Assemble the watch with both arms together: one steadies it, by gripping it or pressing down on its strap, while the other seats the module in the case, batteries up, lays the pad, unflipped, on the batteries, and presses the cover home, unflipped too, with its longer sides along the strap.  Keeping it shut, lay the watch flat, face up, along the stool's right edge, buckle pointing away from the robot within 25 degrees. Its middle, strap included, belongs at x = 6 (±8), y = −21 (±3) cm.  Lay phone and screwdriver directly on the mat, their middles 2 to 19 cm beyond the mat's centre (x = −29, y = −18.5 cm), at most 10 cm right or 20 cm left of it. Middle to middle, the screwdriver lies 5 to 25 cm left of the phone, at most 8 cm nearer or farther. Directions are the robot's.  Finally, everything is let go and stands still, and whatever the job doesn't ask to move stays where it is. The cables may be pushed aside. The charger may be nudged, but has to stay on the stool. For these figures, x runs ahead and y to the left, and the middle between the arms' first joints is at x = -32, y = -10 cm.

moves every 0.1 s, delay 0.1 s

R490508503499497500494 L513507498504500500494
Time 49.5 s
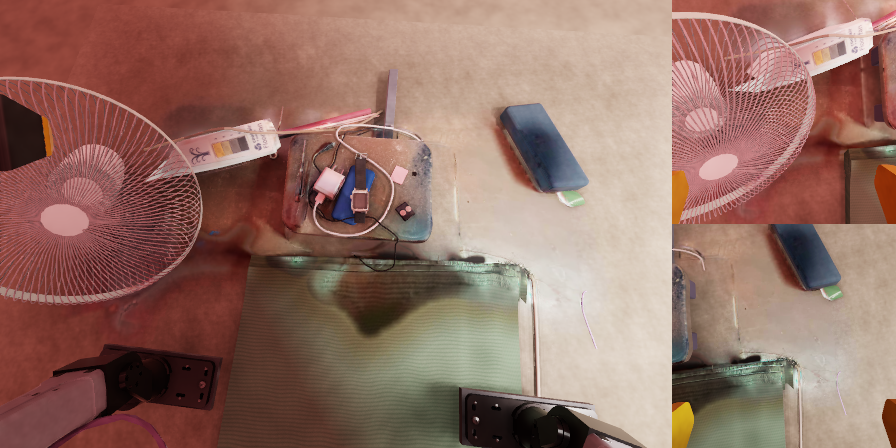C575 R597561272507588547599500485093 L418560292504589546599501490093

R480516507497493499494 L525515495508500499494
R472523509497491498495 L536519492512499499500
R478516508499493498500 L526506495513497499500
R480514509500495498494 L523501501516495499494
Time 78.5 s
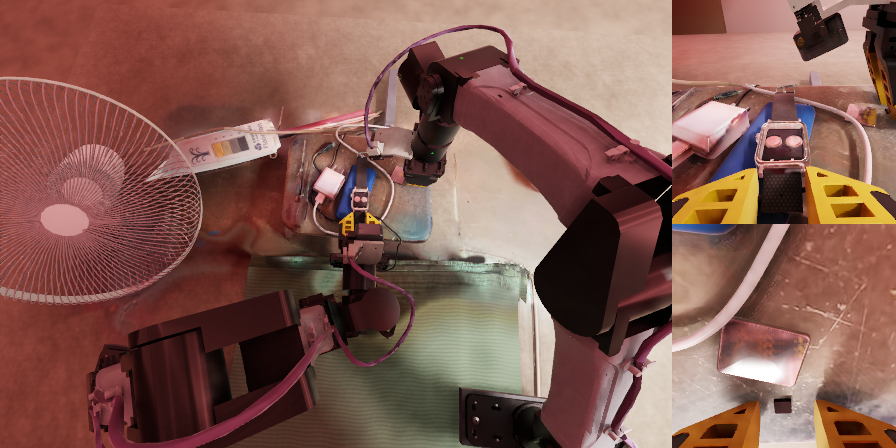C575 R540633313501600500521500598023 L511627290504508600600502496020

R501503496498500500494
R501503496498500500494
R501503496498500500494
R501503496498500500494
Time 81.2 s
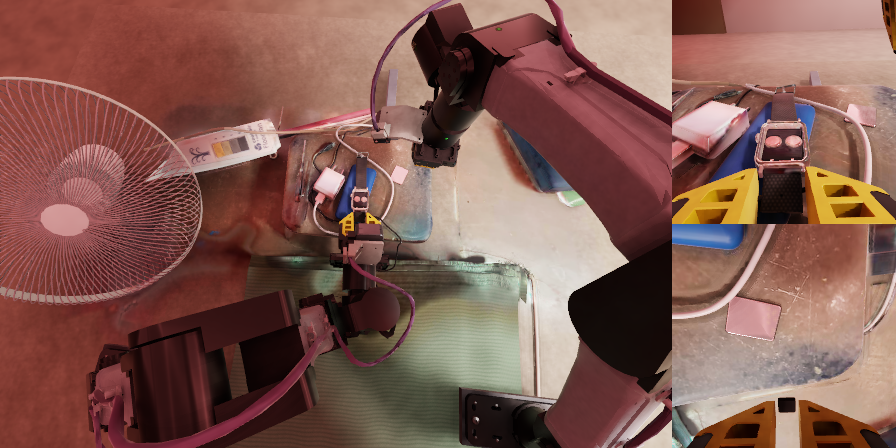C575 R540619315497599511521490597008 L511627290504508600600502496020

R499504499
R499504499
R499504499
R499504499
R499504499
R499504499
R499504499
R499504499
R489503493498500500500
R478502486
R471502481497500500500
R464501477496500499500
R463498476496501499500
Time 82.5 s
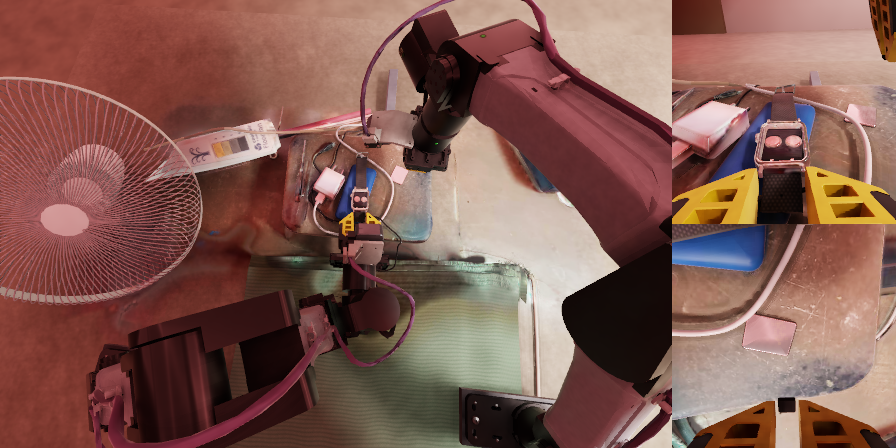C575 R535620312497599510520491598008 L511627290504508600600502496020

R466497477496502499500
R468496479497503499500
R468495481497503500500
R469496482497503500500
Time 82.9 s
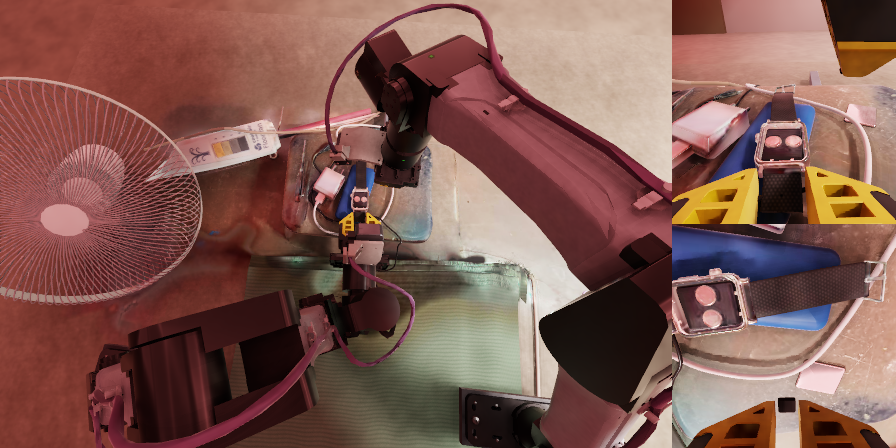C575 R523620305497600507518494598008 L511627290504508600600502496020

R472497484497503499500
R477501486497503499500
R486505491497503498500
R491511492496503498500
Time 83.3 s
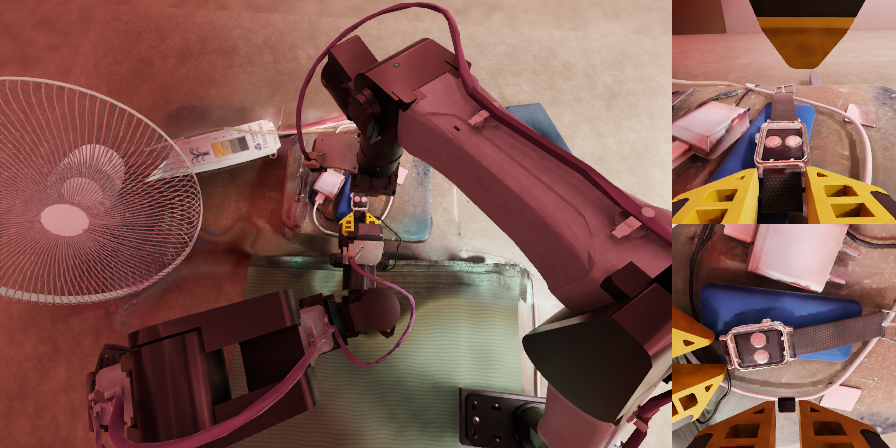C575 R515616300496600507519494598008 L511627290504508600600502496020

R493514494495503497500
R492515494495502497500
R492516494495501497500
R494516494496501497500
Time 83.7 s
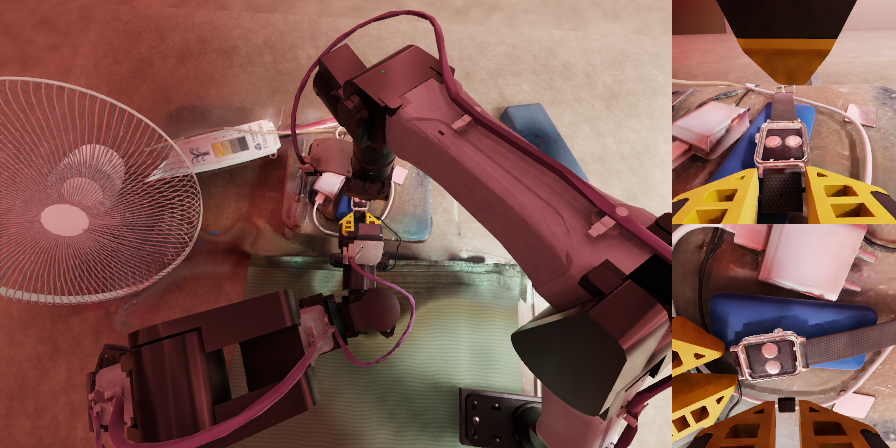C575 R513619299498600504521496598008 L511627290504508600600502496020

R496515496496501497500
R498515497496501497500
R498515497496501497500
R498512497497500498500
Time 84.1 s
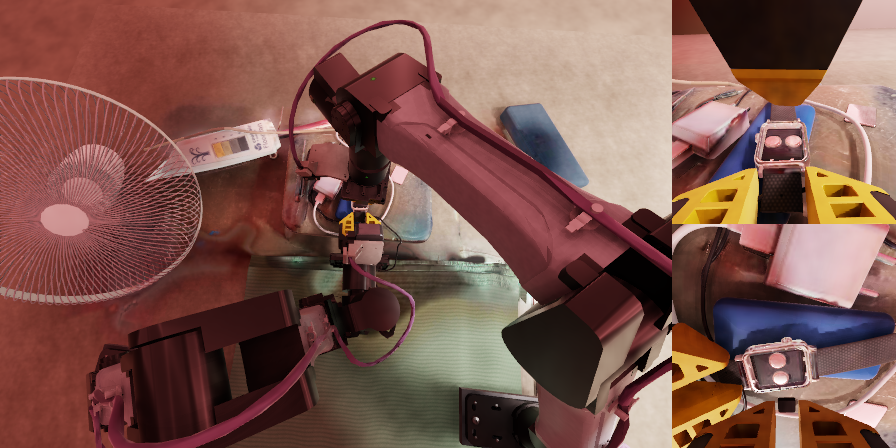C575 R513621298499600502521498598008 L511627290504508600600502496020

R497509498
R497508498
R497508498
R497508498
R497508498
R497507498
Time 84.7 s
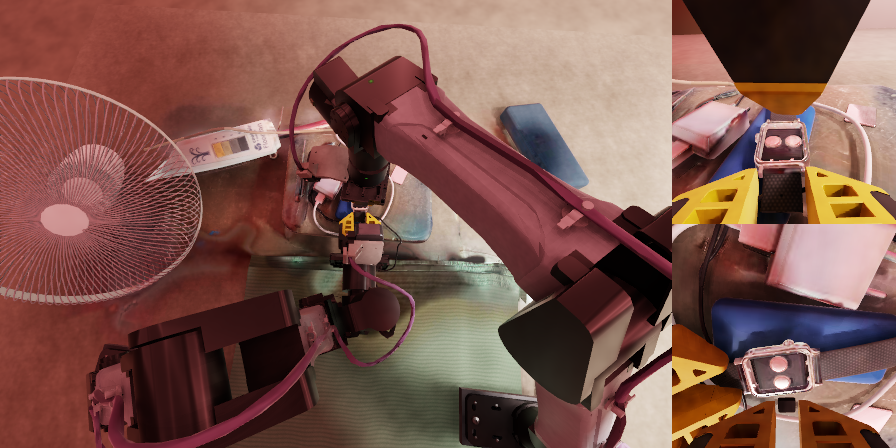C575 R513622298500600501521499598008 L511627290504508600600502496020

R498504499
hold
R500498500
hold
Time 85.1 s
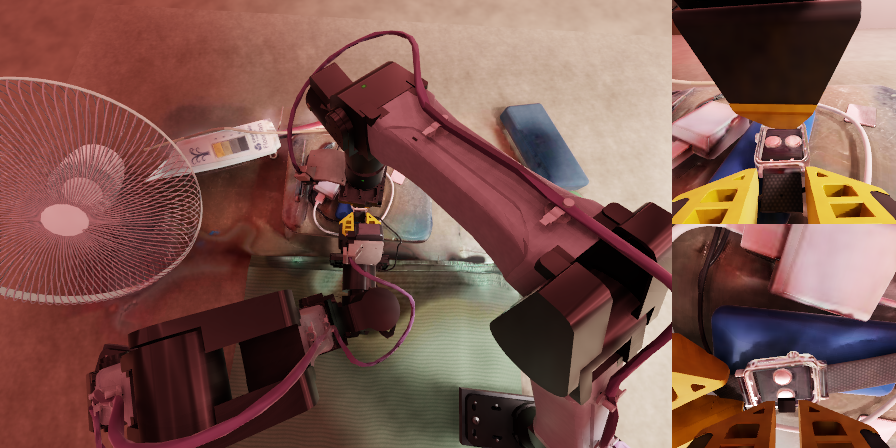C575 R512624298500600500520500598008 L511627290504508600600502496020

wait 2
R500501500
R500503500501500501500
R500506499
R500509499500500500500
R499508501
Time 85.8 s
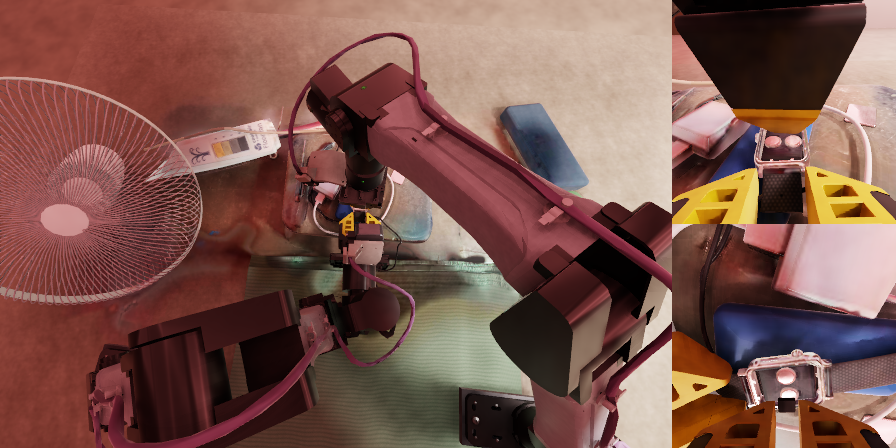C575 R513625297501600499521501598008 L511627290504508600600502496020

R497504503
R497504503
R497504503
R497504503
R497504503
R498504503
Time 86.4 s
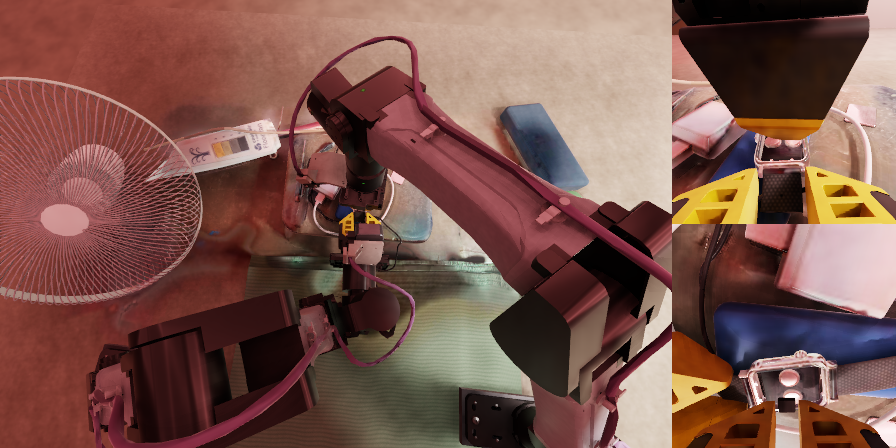C575 R513626297501600499521501598008 L511627290504508600600502496020

R499502502
hold
hold
hold
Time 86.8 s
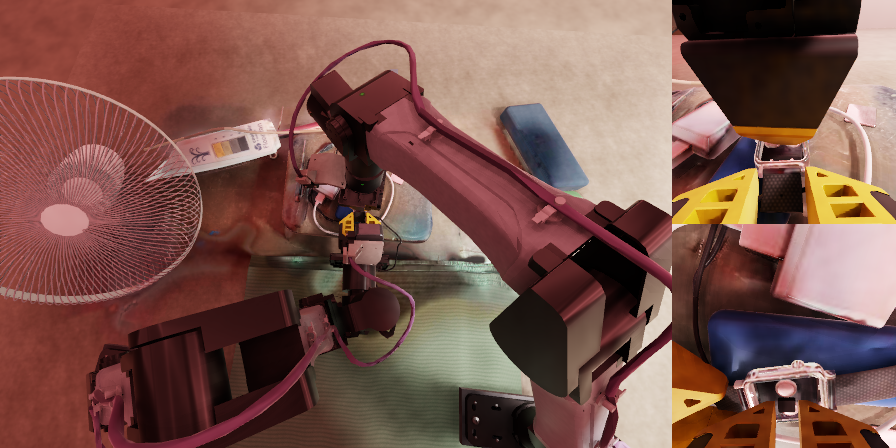C575 R512627297501600500521500598008 L511627290504508600600502496020

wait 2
R501499500
R501500500
R501501499499500499500
R500501500
hold
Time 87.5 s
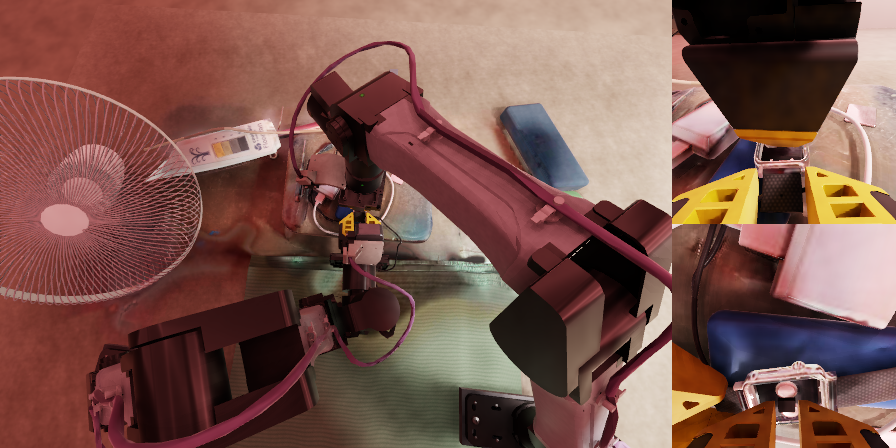C575 R512627297501600499521500598008 L511627290504508600600502496020

hold
R500501500499500499509
R500501500499500499509
R500501500499500499507
hold
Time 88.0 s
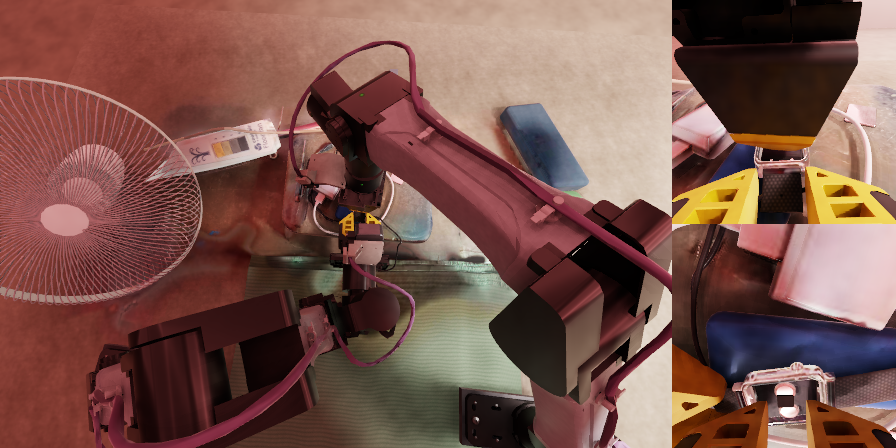C575 R512627297500600500521500598016 L511627290504508600600502496020

R502501498
R502501498
R501490499501500501500
R500480501504500503500
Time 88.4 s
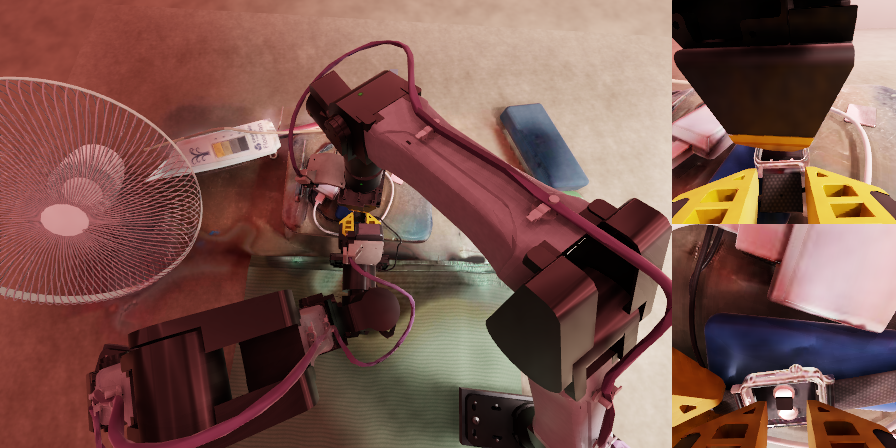C575 R512627297501600499521501598016 L511627290504508600600502496020

R499470503506500504500
R498461504508500506500
R498461504508500506500
R498464503508500505500
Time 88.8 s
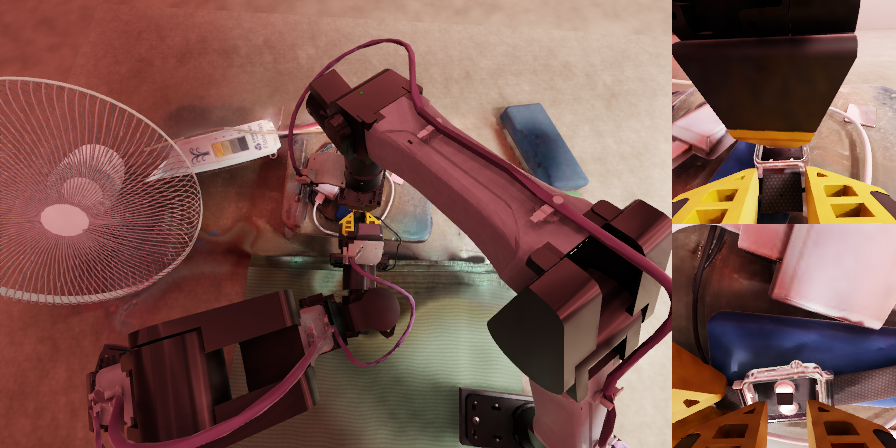C575 R512626298500600500521500598016 L511627290504508600600502496020

R498472502506500504500
R499479502505500503500
R500481501504500503500
R500481502504500503500
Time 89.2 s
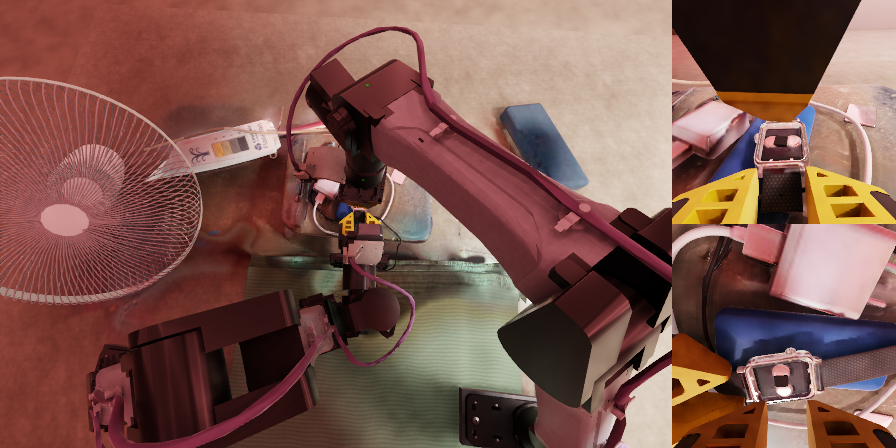C575 R512622298499600503521498598016 L511627290504508600600502496020

R499482501504500503500
R500488501503500502500
R501495500
R501503499
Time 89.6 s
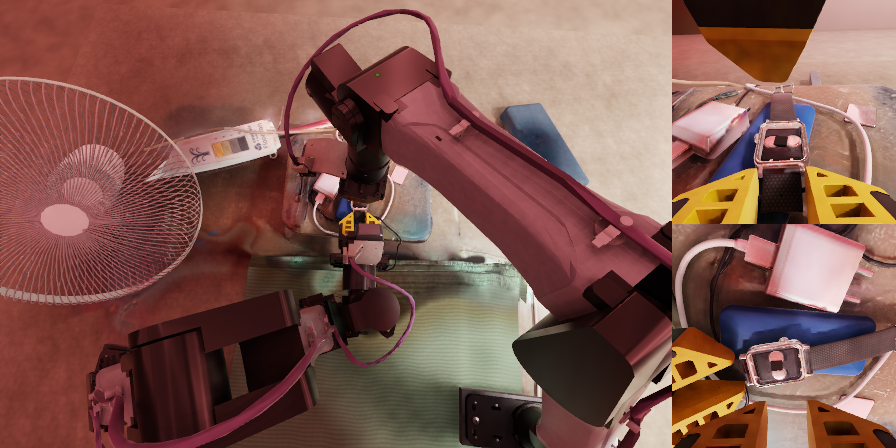C575 R511616299496600507521494598016 L511627290504508600600502496020

R501506499
R500505500
R500503501
R500503501
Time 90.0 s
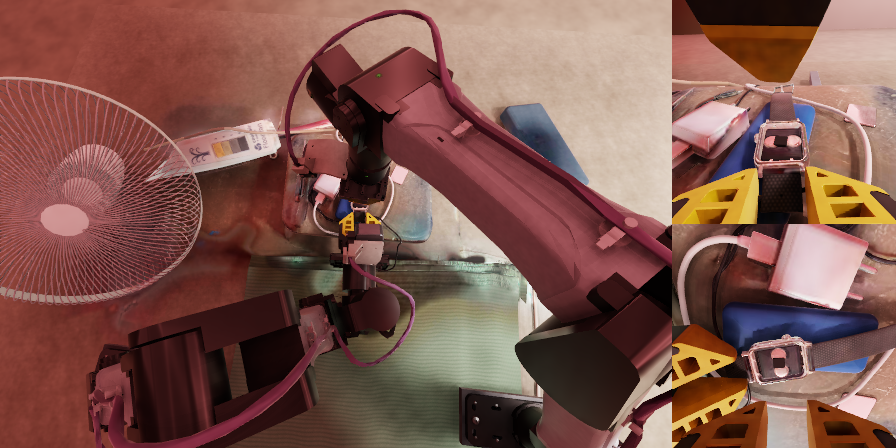C575 R511617298496600506521495598016 L511627290504508600600502496020

R499503501
R499502502
R499502502
R499502502
R499502502
R511503510501502500509
R524503519502504500509
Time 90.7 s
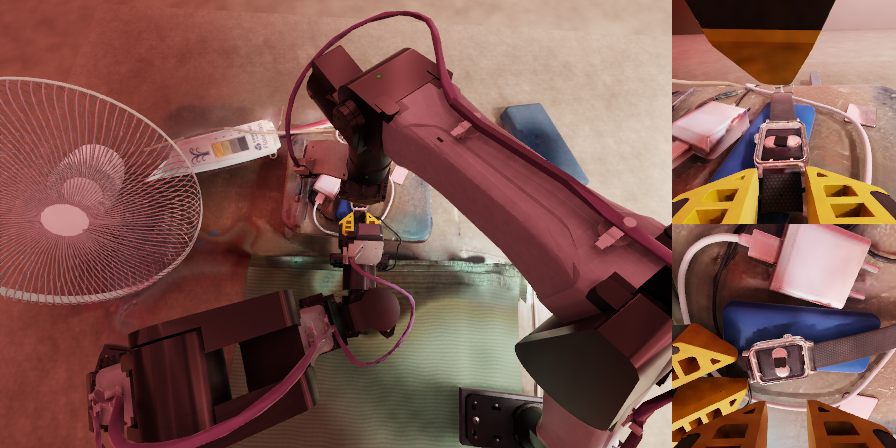C575 R512617298496600506521495598018 L511627290504508600600502496020

R523504517501504500505
R531503523502505500509
R534501525503504501508
R526501519502502500505
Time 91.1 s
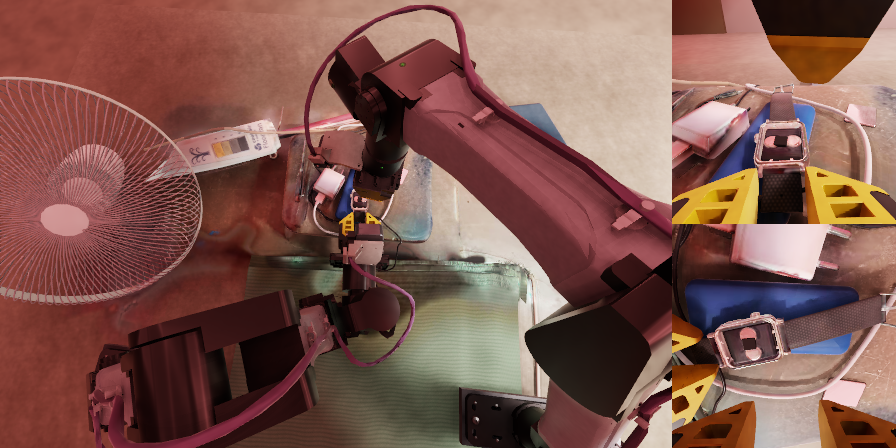C575 R518618302496600507526495596030 L511627290504508600600502496020

R527501520503502500509
R525499520503502501509
R525500520503502501505
R524503518502502500505
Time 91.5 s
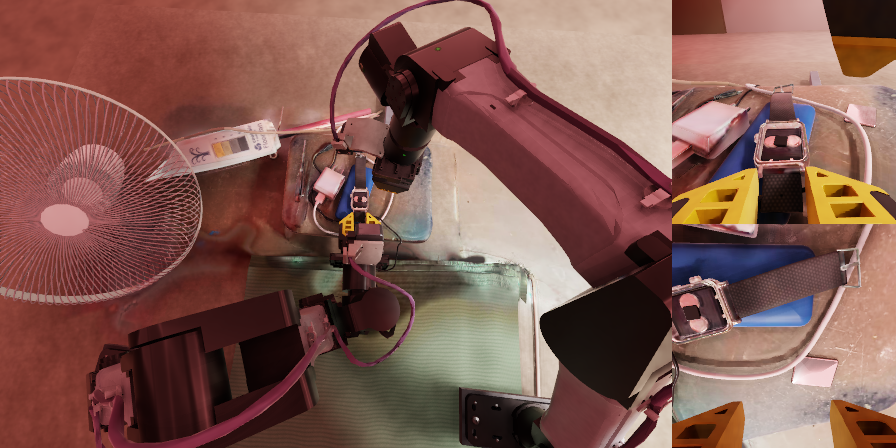C575 R526619308496600508530493595040 L511627290504508600600502496020

R521506515501502500505
R516508512
R511508510
R508512507499500499500
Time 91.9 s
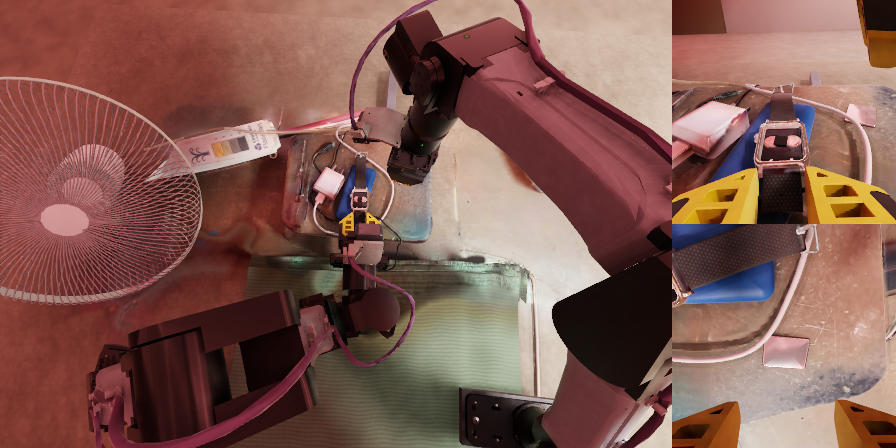C575 R532618311496599510533492594044 L511627290504508600600502496020

R506515505498500499500
R505518503497500498500
R505520503496500498500
R505521503496500498500
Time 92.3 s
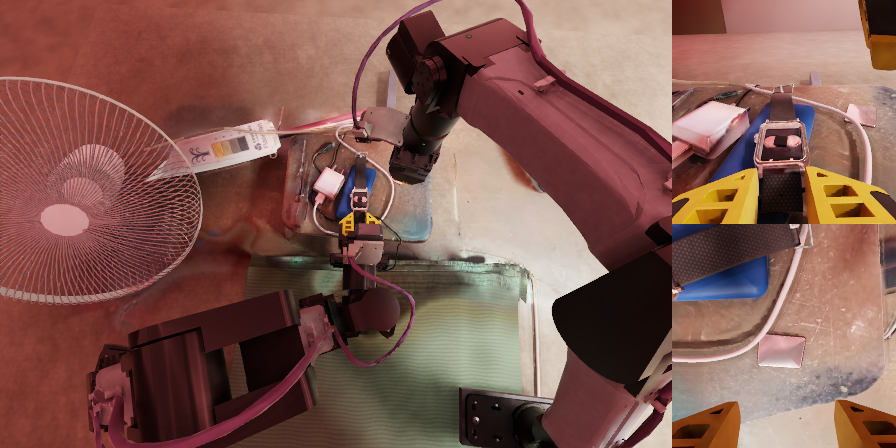C575 R532620312496600509533492594044 L511627290504508600600502496020

R505518503496500498500
R505513504
R505509505
R504506506
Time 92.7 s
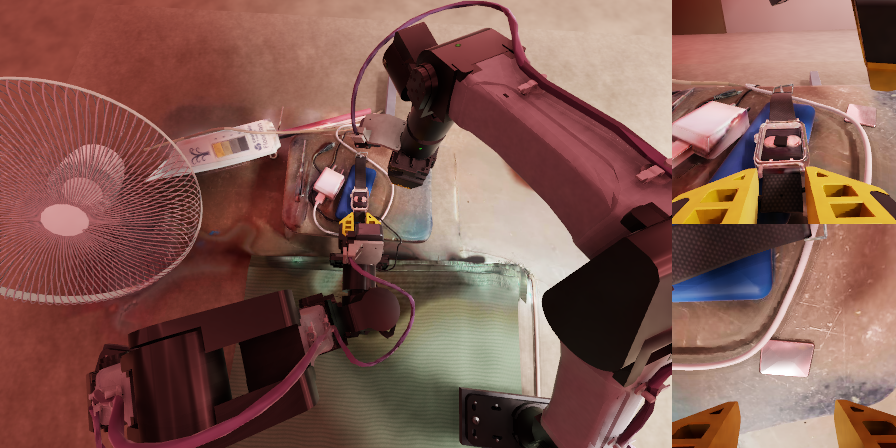C575 R533623311498600506533495594044 L511627290504508600600502496020

R504506506
R504505504
R503504502
R502501501
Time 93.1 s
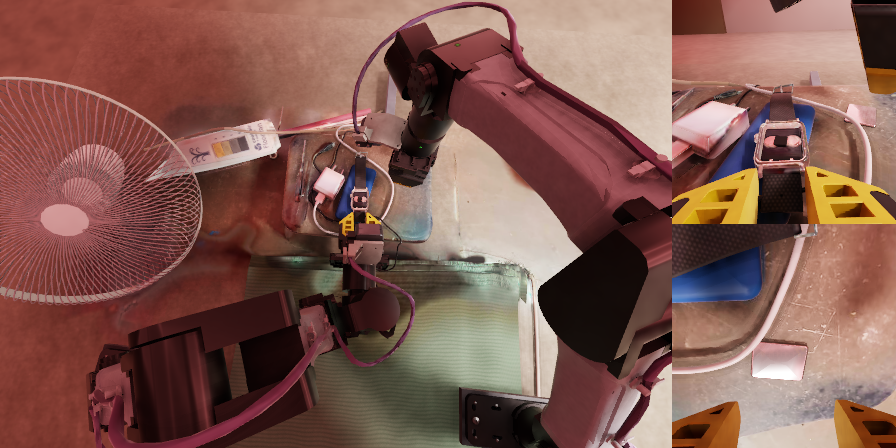C575 R533625312498600506533495594044 L511627290504508600600502496020

hold
hold
hold
hold
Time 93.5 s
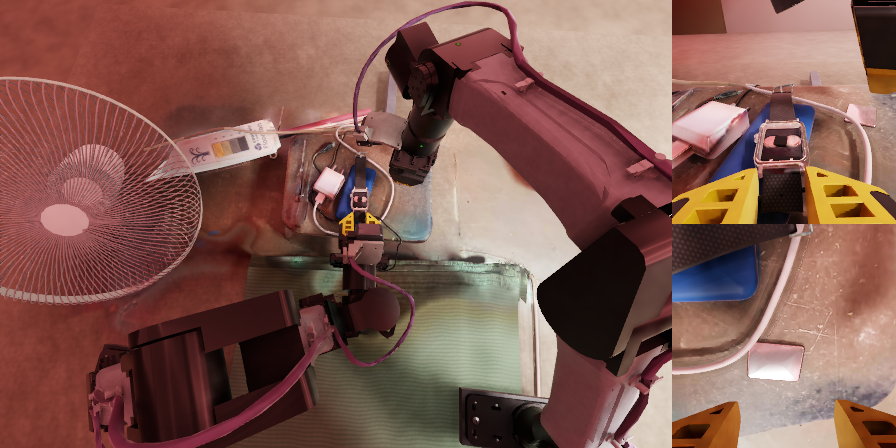C575 R534625313498600506533495594044 L511627290504508600600502496020

R501505498
R501510497498499499500
R501515496496499498500
R501519495495500498500
R501517495496500498500
R501512496
R501508497498500499500
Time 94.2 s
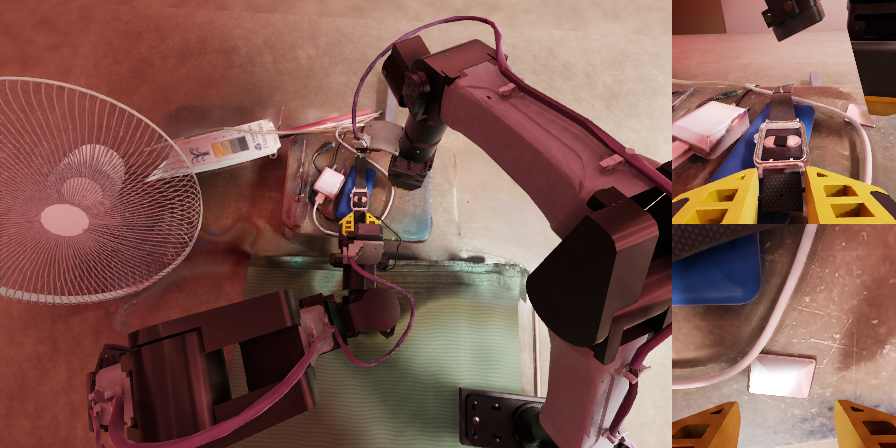C575 R534630312499600502532498595044 L511627290504508600600502496020

R501510496
R501510496
R501511496497500499500
R501513495497500499500
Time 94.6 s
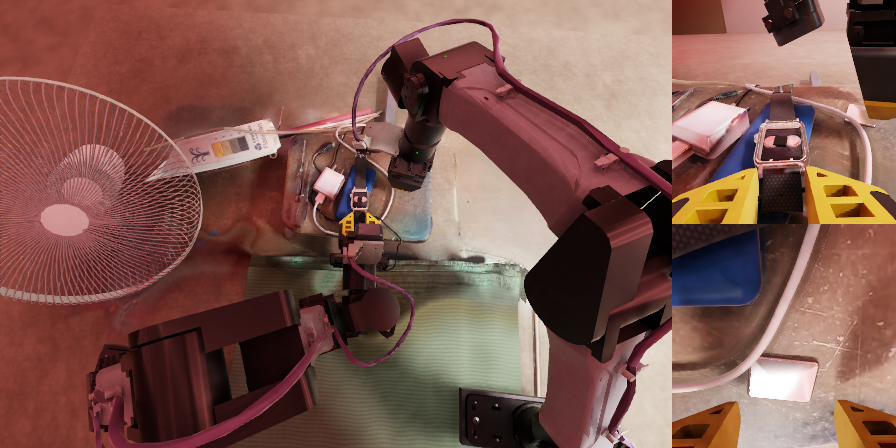C575 R534631312500600501532499595044 L511627290504508600600502496020

R501513496497500499500
R501509496
R500506497
R500505497
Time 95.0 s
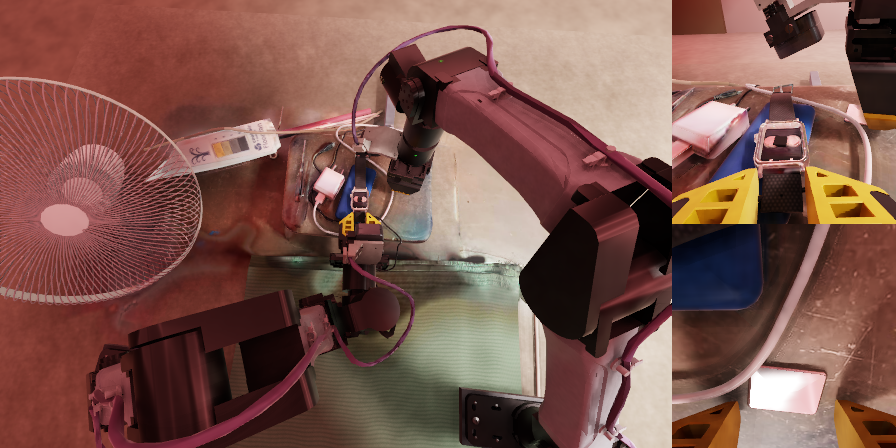C575 R534633311500600499532500595044 L511627290504508600600502496020

R500505497
R500505497
R500505497
R500504497
R500503498
R500503498
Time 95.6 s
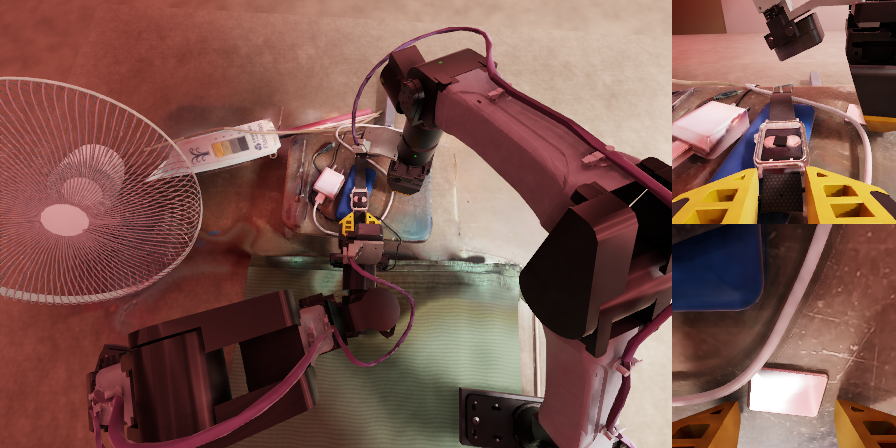C575 R534633311500600499532501595044 L511627290504508600600502496020

R500502498
R500502498
R500503498
R500503498
R500502498
R500502498
R500502498
R500502498
R500502498499500499495
R500502498499500499495
R500502498499500500492
R500502497498500500492
R500502497498500500492
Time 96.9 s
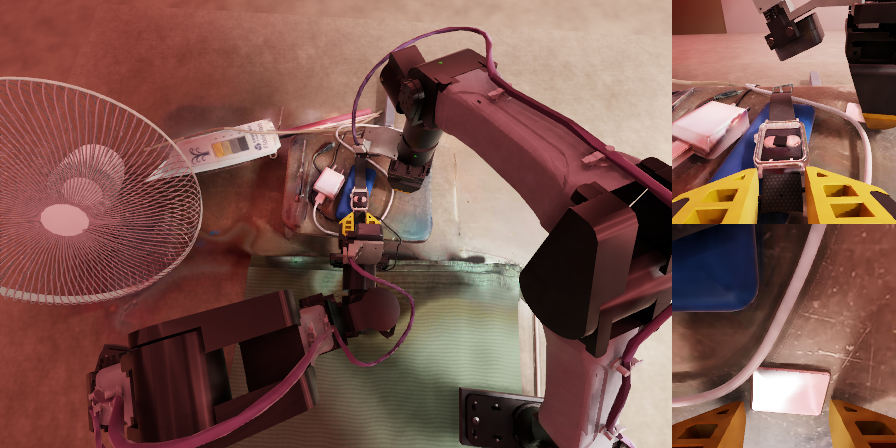C575 R534633311501600500532500595038 L511627290504508600600502496020

R500502496498500500492
R500502497498500500495
R500502497498500500495
R501497496498500500506
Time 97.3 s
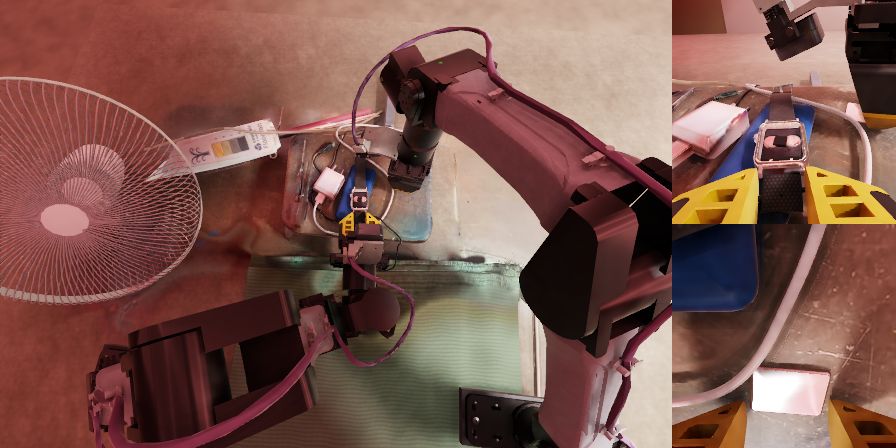C575 R534633311501600500532500595038 L511627290504508600600502496020

R503492496
R505490495
R507488494
R507488494
R507489494
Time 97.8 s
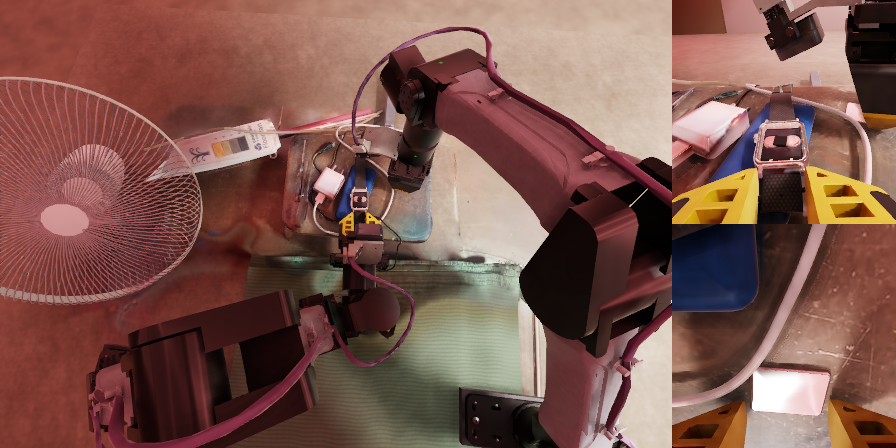C575 R534633311501600500532500595038 L511627290504508600600502496020

R506478496501500501500
R506466498504500502500
R505456500506501503500
R502445503509501504500
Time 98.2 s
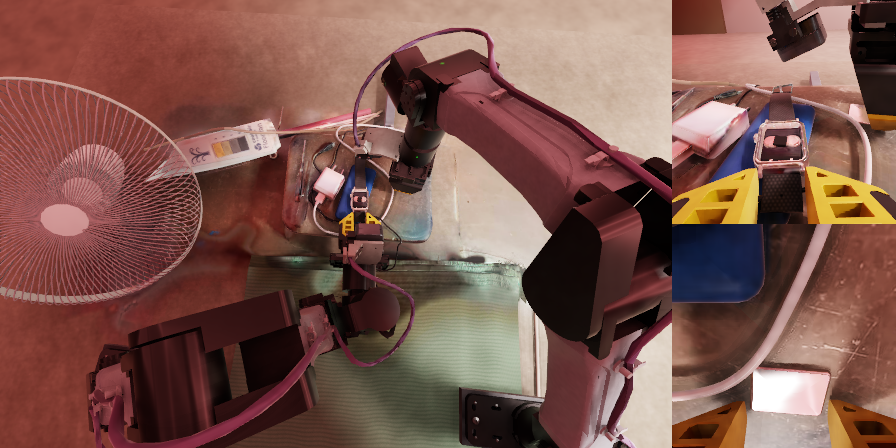C575 R535633311501600499532500595038 L511627290504508600600502496020

R500448505510500504500
R500455504508500503500
R501464502506500503500
R501471501504500502500
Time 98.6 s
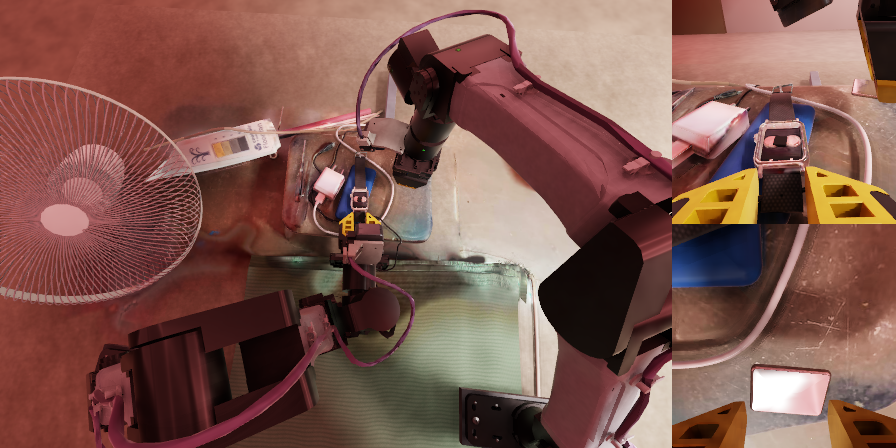C575 R535627311499600504532497595038 L511627290504508600600502496020

R501472501504500502500
R501472501504500502500
R500473503505500502500
R500478504505500502500
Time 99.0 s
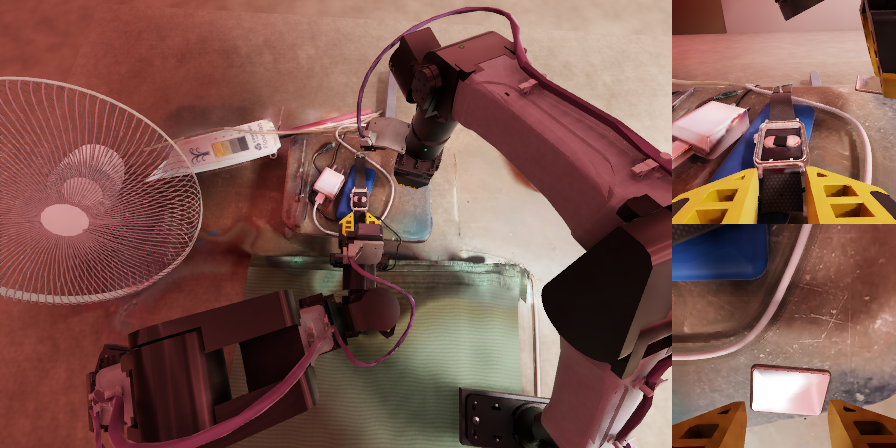C575 R536624311499600504532497595038 L511627290504508600600502496020

R499486504504500502500
R499495504
R499501502
R499502502
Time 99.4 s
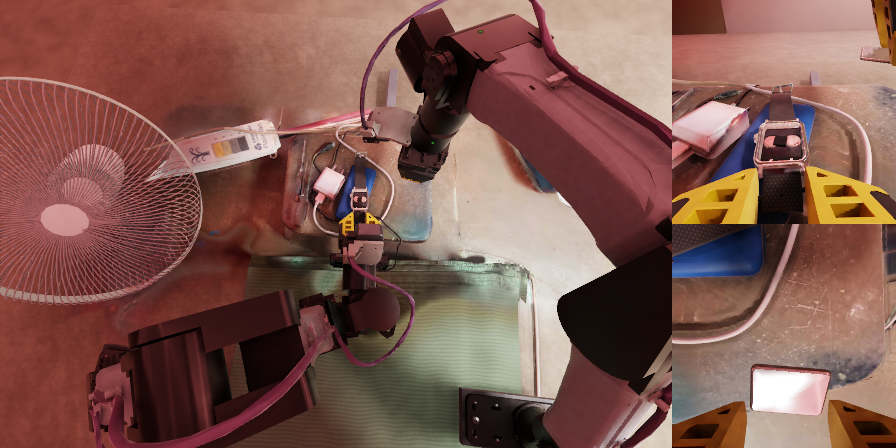C575 R536619311498600508532493594038 L511627290504508600600502496020

R499503501
R499503501
R499503501
R499503501
R499503501
R499503501
R499503501
R500503501
R489502495499497499500
R479501487499493499500
R471501482498490499500
R465500476498488498500
R464500473498487498500
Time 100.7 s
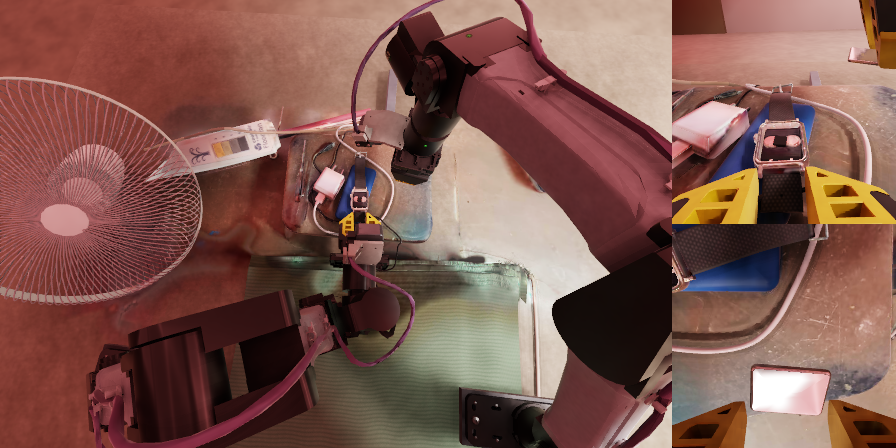C575 R531619310497600508527493596038 L511627290504508600600502496020

R467499473497488498500
R472499474497489498500
R477499475497490497500
R481499477496491497500
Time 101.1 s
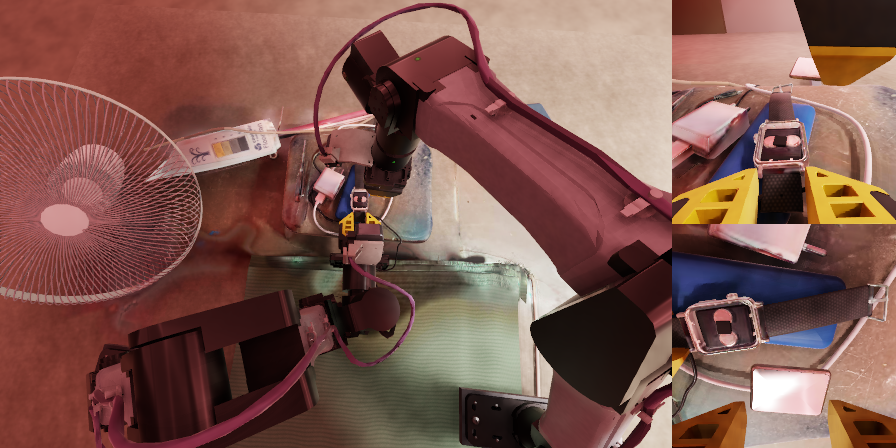C575 R520619304496600507515493599038 L511627290504508600600502496020

R489498482496494497500
R493502485496496497500
R495505487496497497500
R495508487495496496500
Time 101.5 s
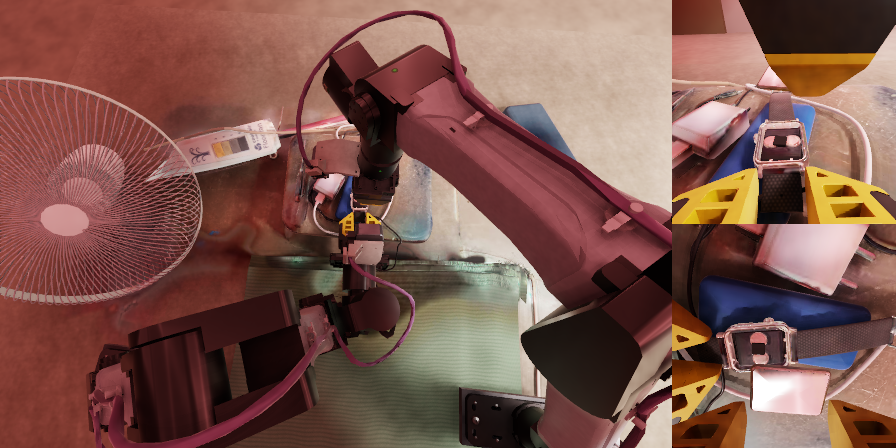C575 R516619301496600506510494599038 L511627290504508600600502496020

R496511487495497496500
R498514488494497496500
R500517489494498495500
R500520489493498495500
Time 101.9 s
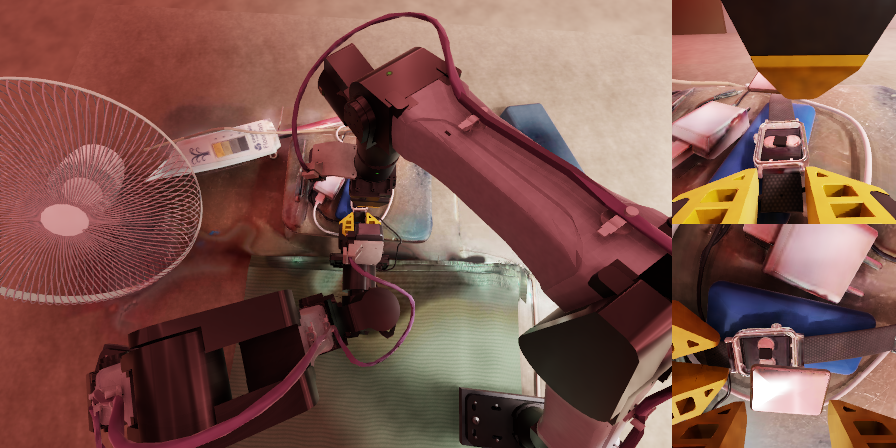C575 R514619300496600506509494599038 L511627290504508600600502496020

R500520489493498495500
R500517490494498495500
R500513490494498496500
R500511490495498496500
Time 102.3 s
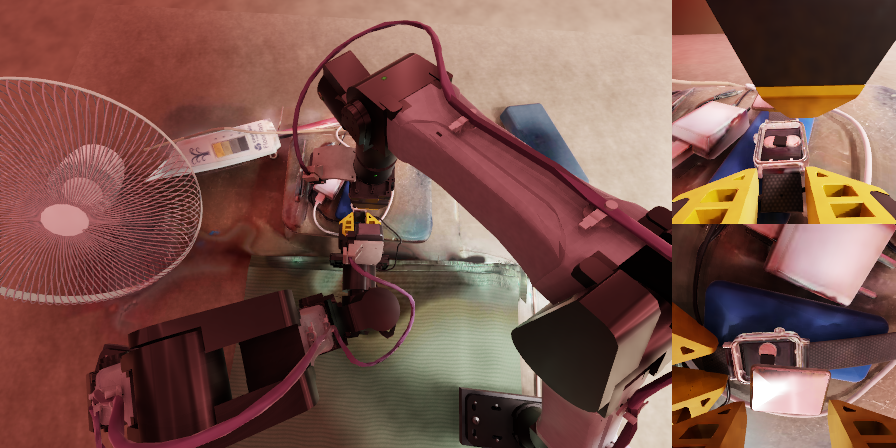C575 R515621300498600504508496600038 L511627290504508600600502496020

R500510490495498496500
R500510490495498496500
R500509491496499497500
R500506494497499498500
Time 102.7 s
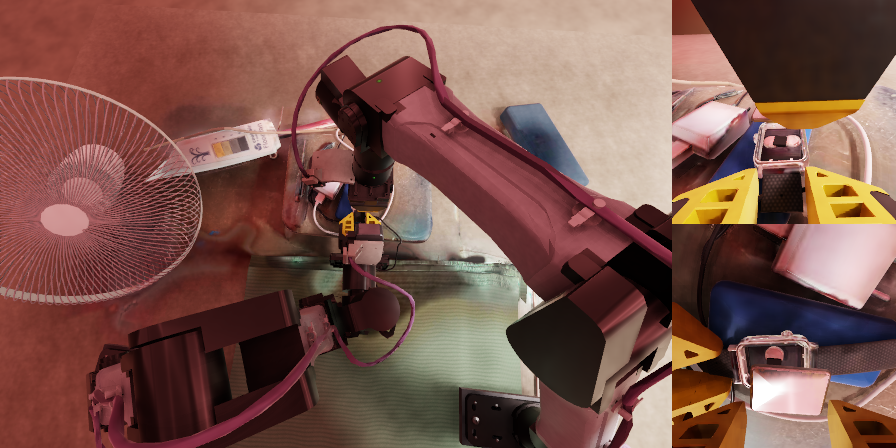C575 R514623298499600501507499600038 L511627290504508600600502496020

R501502497
R502501499
hold
hold
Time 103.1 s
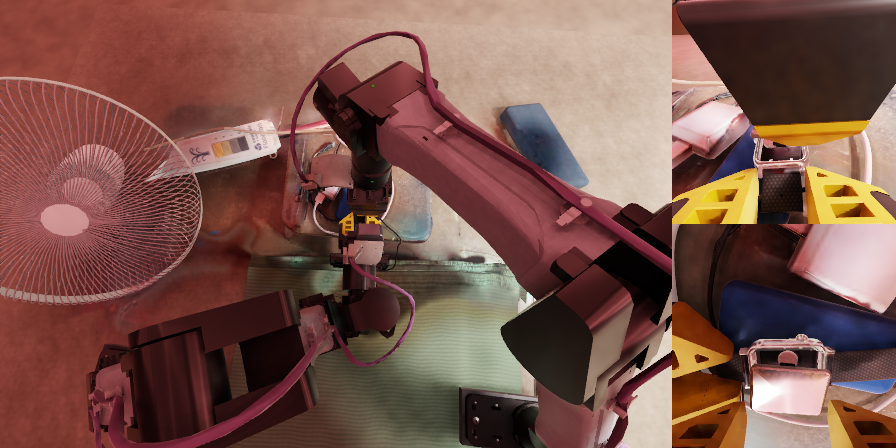C575 R514624297501600499507501600038 L511627290504508600600502496020

hold
R499501502501496500500
R499502502502491501500
R498503503502490501500
R498505503502490501500
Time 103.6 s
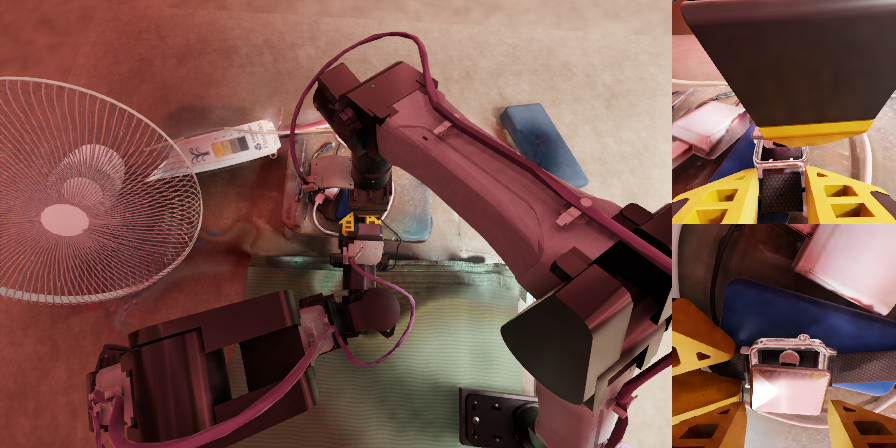C575 R514624297501600499502501600038 L511627290504508600600502496020

R498508502501494500500
R499510502500496500500
R499510502
R498508502
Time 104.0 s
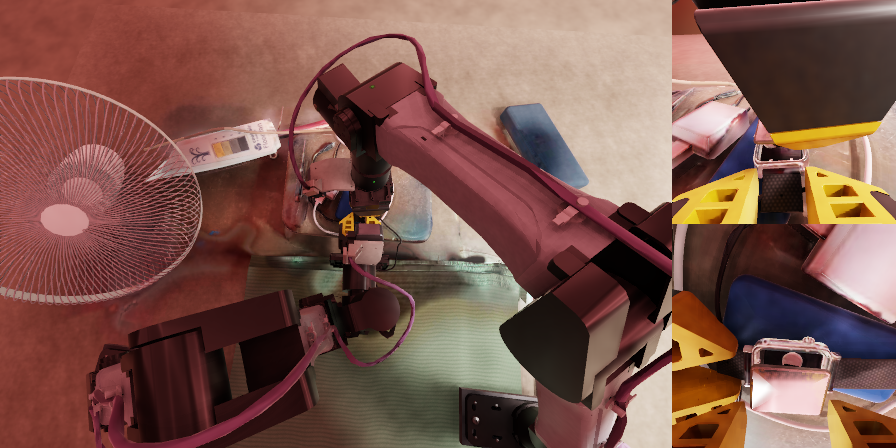C575 R515625297501600499496502600038 L511627290504508600600502496020

R498505503
R498504503
R498503503
R498504503
R498504503
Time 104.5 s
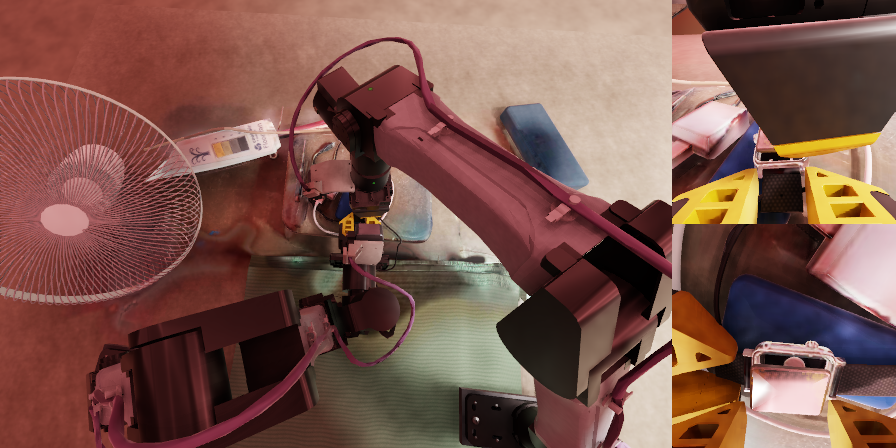C575 R515625297501600498495502600038 L511627290504508600600502496020

R499503502
R500503501
R500502500
hold
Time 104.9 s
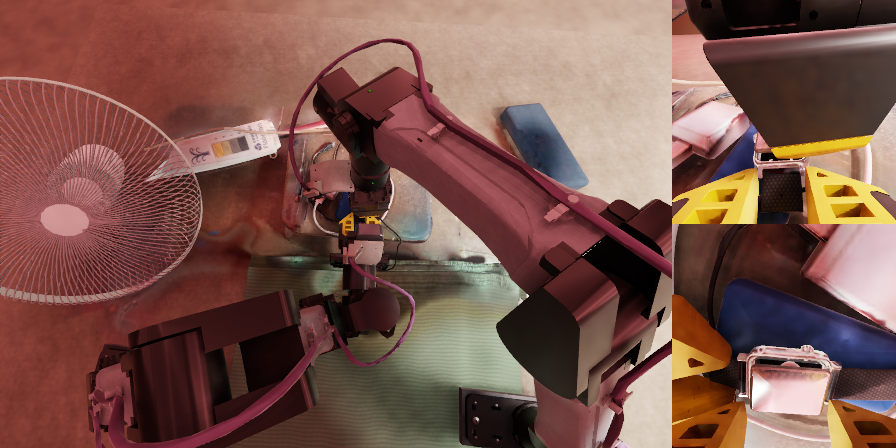C575 R514626297501600499495501600038 L511627290504508600600502496020

hold
hold
R499500501501500500514
R499500502501500500505
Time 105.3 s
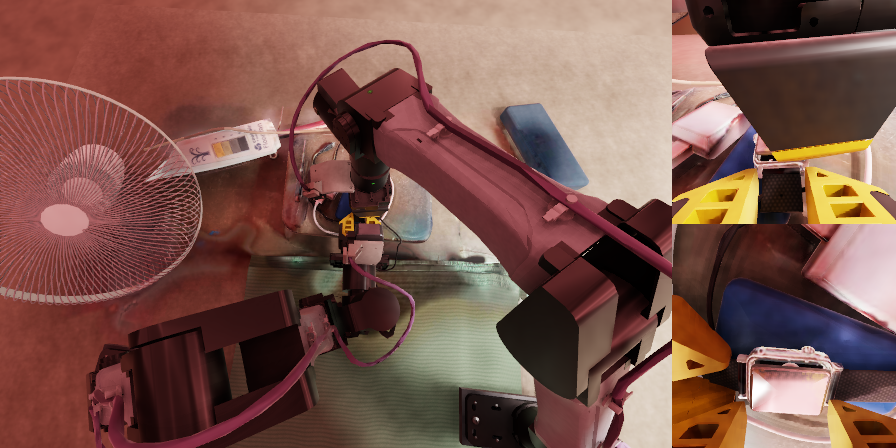C575 R514626297501600499495501600040 L511627290504508600600502496020

R499491502502500501500
R500482501503500502495
R500483501503500502500
R500483501503500502500
